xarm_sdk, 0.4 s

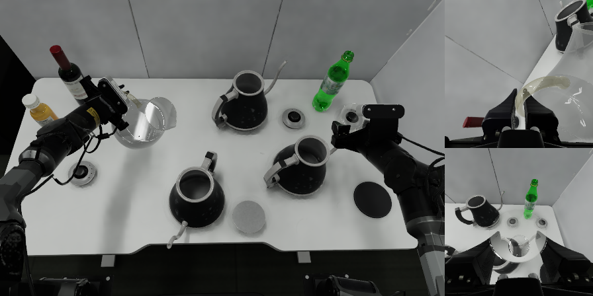R 349 -321 270, 81 6 -59, 7 -100 -1, 67. L 463 231 231, 85 -30 -43, -52 -55 -65, 11. Camera -3 2 850, 45 -4 -89, 0 -100 4
right.set_servo_cartesian([349.3, -321.4, 270.4, -179.2, -54.1, 3.3])
right.set_gripper_position(565)
left.set_servo_cartesian([462.8, 231.0, 230.8, -123.6, -39.0, -86.9])
left.set_gripper_position(96)

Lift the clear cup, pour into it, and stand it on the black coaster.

right.set_servo_cartesian([315.5, -409.9, 206.4, -179.3, -53.2, -16.0])
right.set_gripper_position(551)
left.set_servo_cartesian([451.7, 247.1, 194.8, -137.7, -53.2, -77.8])
left.set_gripper_position(0)
